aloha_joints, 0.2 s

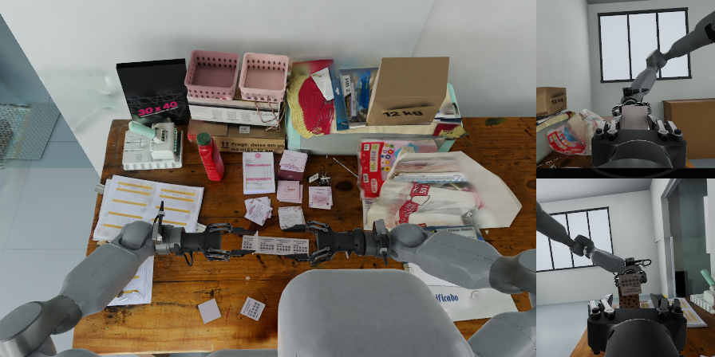R joints 11 35 -89 88 82 39 -51, 395 -10 229, -1 100 -1, 100 1 -8, 71. L joints 20 -33 41 -81 -67 -33 66, 394 79 240, -3 -100 9, -100 3 -4, 48. Camera -20 52 1297, 49 -1 -87, -1 -100 1
[0.358, -0.578, 0.720, -1.414, -1.172, -0.569, 1.154, 0.54, 0.192, 0.610, -1.556, 1.534, 1.427, 0.678, -0.899, 0.79]

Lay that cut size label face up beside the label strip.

[0.388, -0.600, 0.713, -1.401, -1.248, -0.594, 1.172, 0.47, 0.145, 0.606, -1.492, 1.541, 1.399, 0.655, -0.882, 0.78]
